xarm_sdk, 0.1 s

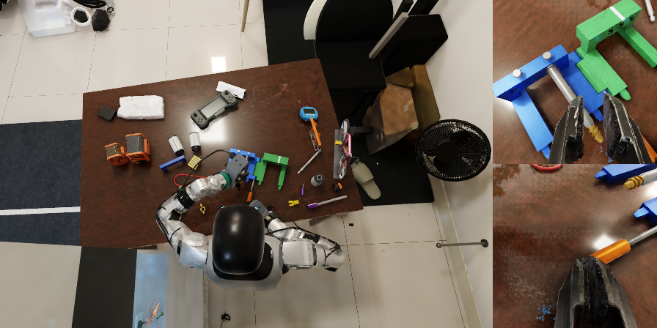R 180 -9 15, 61 65 -45, 72 -69 -1, 0. L 294 9 82, 46 -62 -63, -80 -60 0, 20. Camera 1 -12 1078, 31 2 -95, 1 -100 -1
right.set_servo_cartesian([179.6, -8.6, 15.5, -179.3, -63.2, 45.8])
right.set_gripper_position(0)
left.set_servo_cartesian([293.9, 8.6, 82.4, 179.9, -50.6, -53.1])
left.set_gripper_position(216)

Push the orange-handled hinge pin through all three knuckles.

right.set_servo_cartesian([192.6, -13.2, 15.2, -180.3, -62.8, 45.5])
left.set_servo_cartesian([293.8, 8.4, 82.5, 179.9, -50.7, -53.0])
left.set_gripper_position(222)
